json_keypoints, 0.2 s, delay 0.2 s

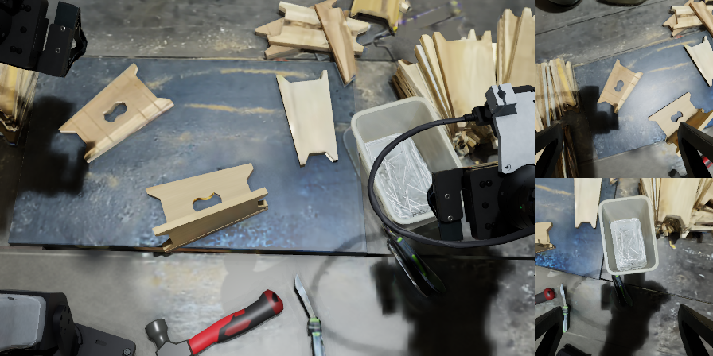R 267 -210 259, 38 25 -89, 47 -88 -5, 98. L 279 277 323, 49 1 -87, -1 -100 -2, 98. Camera -12 -63 832, 37 11 -92, 28 -96 0
{"right": {"points": [221.4, -240.9, 366.0, 239.0, -158.4, 262.2, 294.8, -262.4, 256.3]}, "left": {"points": [220.3, 275.8, 427.7, 278.9, 218.2, 322.2, 279.6, 336.3, 324.3]}}

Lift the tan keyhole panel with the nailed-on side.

{"right": {"points": [233.5, -207.7, 336.8, 221.0, -117.3, 239.0, 314.3, -189.6, 231.7]}}
